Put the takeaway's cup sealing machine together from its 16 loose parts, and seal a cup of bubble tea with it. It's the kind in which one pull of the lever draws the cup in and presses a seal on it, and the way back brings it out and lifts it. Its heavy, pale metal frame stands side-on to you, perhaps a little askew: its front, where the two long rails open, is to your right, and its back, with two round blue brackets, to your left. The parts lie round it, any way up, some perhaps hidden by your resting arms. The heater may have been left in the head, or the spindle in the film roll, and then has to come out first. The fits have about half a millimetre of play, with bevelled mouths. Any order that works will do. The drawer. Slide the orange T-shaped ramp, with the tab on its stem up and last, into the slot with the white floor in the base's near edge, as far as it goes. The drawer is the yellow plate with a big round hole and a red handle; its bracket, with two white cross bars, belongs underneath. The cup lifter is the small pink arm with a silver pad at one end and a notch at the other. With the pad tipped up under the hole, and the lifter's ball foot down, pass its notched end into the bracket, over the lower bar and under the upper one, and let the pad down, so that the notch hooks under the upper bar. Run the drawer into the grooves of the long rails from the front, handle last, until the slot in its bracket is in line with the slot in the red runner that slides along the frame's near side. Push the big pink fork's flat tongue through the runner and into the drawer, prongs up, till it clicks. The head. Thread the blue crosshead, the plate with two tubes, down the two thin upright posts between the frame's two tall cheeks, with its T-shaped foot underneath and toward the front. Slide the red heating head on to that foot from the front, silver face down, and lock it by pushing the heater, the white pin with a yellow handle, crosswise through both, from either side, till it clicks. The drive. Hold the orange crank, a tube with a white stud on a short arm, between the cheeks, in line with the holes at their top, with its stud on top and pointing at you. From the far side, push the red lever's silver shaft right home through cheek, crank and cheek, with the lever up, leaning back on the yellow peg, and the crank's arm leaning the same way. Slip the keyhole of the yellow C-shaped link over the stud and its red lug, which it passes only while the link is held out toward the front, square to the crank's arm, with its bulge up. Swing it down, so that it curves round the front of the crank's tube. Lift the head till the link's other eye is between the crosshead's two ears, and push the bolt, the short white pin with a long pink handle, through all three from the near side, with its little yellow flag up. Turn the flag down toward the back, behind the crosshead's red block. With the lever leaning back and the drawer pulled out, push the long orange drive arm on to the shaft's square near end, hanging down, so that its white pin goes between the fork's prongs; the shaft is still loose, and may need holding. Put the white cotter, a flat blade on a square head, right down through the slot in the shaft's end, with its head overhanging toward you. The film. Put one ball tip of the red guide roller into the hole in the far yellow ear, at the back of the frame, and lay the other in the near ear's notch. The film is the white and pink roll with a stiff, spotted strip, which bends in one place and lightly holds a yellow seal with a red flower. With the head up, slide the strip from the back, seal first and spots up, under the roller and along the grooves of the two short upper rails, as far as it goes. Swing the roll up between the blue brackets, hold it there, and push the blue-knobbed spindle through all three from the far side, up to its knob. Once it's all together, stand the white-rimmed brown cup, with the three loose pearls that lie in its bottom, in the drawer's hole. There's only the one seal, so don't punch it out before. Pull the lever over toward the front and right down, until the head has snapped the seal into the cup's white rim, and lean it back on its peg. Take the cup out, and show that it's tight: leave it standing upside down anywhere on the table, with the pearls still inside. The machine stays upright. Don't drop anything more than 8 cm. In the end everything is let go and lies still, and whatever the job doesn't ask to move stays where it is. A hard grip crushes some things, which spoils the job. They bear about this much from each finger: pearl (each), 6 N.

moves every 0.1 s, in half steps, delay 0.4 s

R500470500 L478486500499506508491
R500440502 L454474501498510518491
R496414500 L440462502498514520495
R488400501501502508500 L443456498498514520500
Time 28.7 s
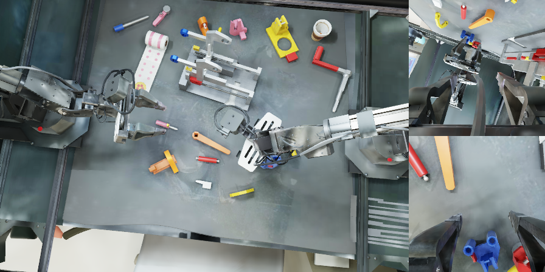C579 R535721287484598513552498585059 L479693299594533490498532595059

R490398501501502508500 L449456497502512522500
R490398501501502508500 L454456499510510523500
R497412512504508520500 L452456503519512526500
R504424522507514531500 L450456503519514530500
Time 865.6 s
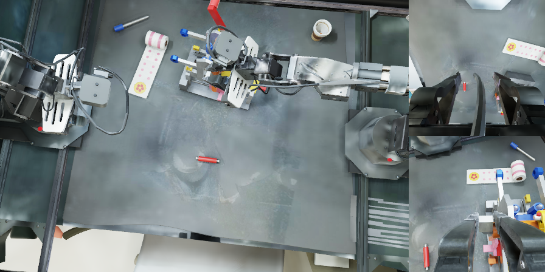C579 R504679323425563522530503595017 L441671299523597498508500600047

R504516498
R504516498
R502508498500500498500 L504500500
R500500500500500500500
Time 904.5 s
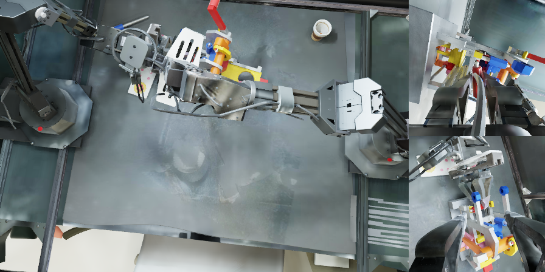C579 R488670329479580556540455580048 L496700342596502473510405530011

L501502512
L501504510
L501504508
L501504508
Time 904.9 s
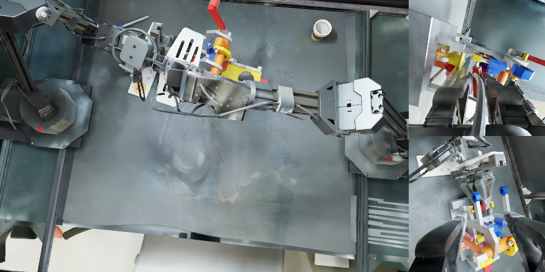C579 R488670329479580556540455580048 L497700344596502472511405530012

L501502508
L501502508
L501502508
L499502508
L501502508
L501502508
L499502508
L499502506
L499502506
L499502506
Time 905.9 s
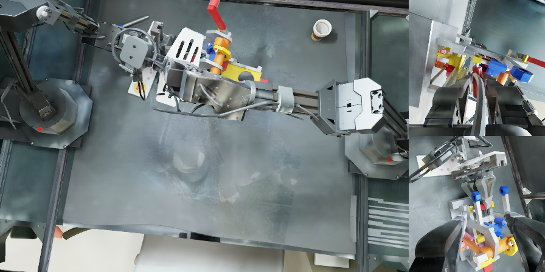C579 R488670329479580556540455580048 L497701344596503472511405530012

L501500506
L499502506
L500502504
L500502504
L500500504
L500498504
L500500504
L500498504
L500498504
L500498504
L501502506506498497500
L501506506514498497500
L500508504518500494500
L501506506519500494500
L501504506519498494500
L500504502519500494500
L498504502518500494500
L500504502517500492500
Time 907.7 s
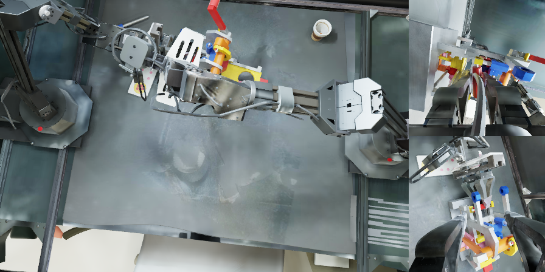C579 R488670329479580556540455580048 L497702344596503472509403521012

L500506500519500492500
L498506500519500494500
L498508498512500497500
L498508498506500499500
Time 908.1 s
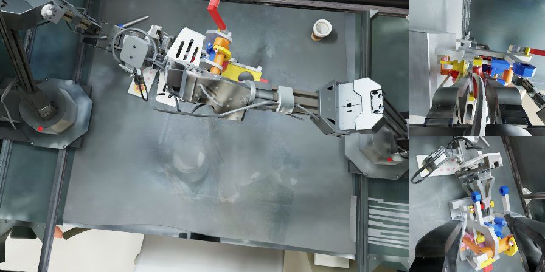C579 R488670329479580556540455580048 L497702344596502472505401510012

L498508500
L498508500
L498506500
L498506500
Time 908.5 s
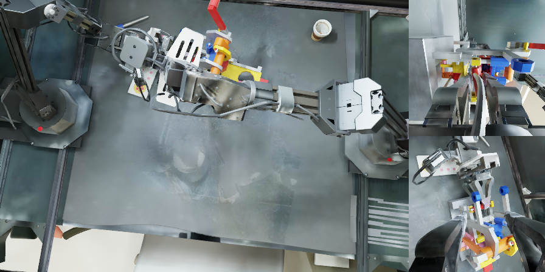C579 R488670329479580556540455580048 L497702344596501472502400503012

L498508500
L498508500
L498508498504500502514
L498508498504500502513
L498504498502500502508
L498504498
L498504498
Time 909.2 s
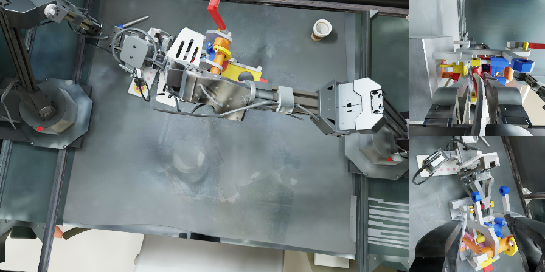C579 R488670329479580556540455580048 L497702344596501472502400502016

hold
L486502501
L476502504
L468502505
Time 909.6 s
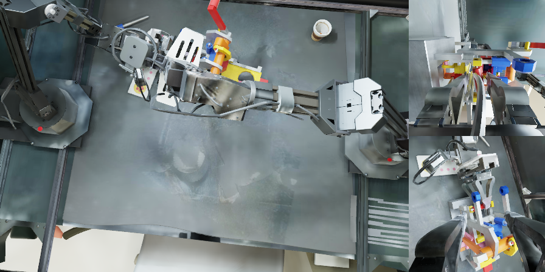C579 R488670329479580556540455580048 L497703345596502473502400501024

L470500503
L474498501
L483496496
L483496496
L481494496
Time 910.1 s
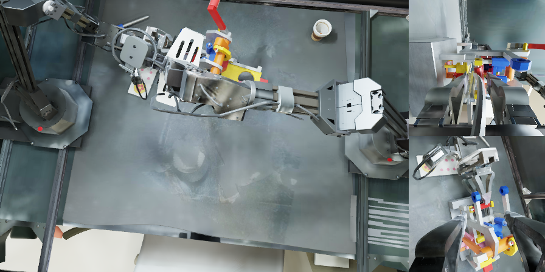C579 R488670329479580556540455580048 L494703347596502473503400501024

L480494498
L480496500
L486494497
L491494495
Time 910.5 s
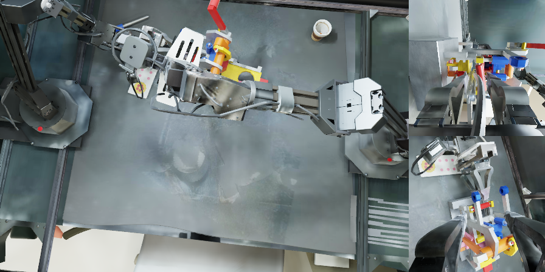C579 R488670329479580556540455580048 L491704347596502473503400501024

L495496492
L495494492
L495496490
L495496490
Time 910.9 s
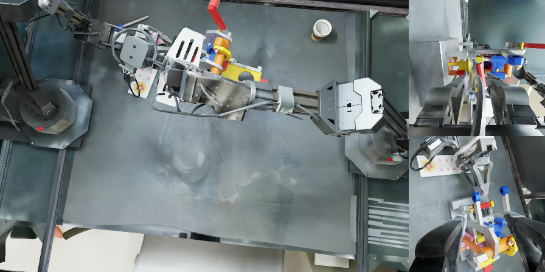C579 R488670329479580556540455580048 L489703348596502473503400501024

L495496492
L497494492
L495496492
L495496492
L497494494
L495496492
L495496492
L495496492
L495496492
L497496494
L495496492
L495496492
L495496492
L497494492
L497494492
L497496494
L497498494
L498498496
L497498494
L501496494490502501500
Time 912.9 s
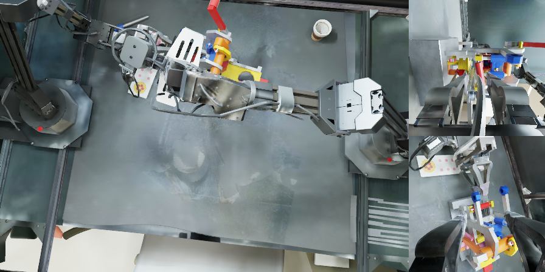C579 R488670329479580556540455580048 L489703348596502473503400501024

L507494489482502504500
L509492487482504504500
L513492485481504506500
L515492484479504506500
L513492487484504504500
L509492493494504501500
L506494495
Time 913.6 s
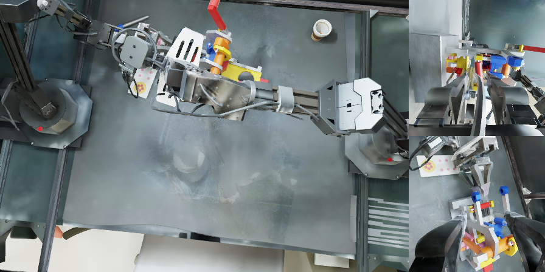C579 R488670329479580556540455580048 L490703347596502472506401513024

L506494495
L506494497
L504494496
L504494496
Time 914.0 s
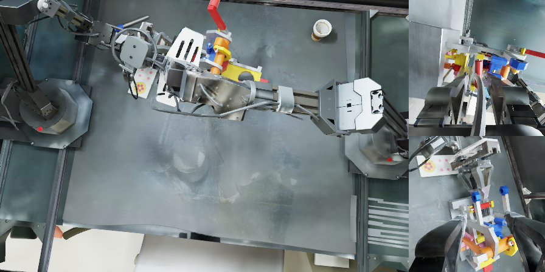C579 R488670329479580556540455580048 L491702346596502471508402520024

L504496496
L504496496
L503496494
L504494496
L506494495
L503496494
L504496496
L504496496
L504494498
L503496494
L503496494
L504496496
L504496496
L504496496
L504496496
L504496498
L504496496
L504496496
L504496496
L510496495
L515496492
L515496490
L515496492
L518496494
L516496494
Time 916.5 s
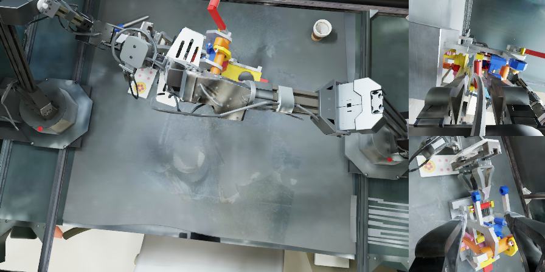C579 R488670329479580556540455580048 L492702345596502471508402519024

L517496492
L517498492
L516496494
L510498497
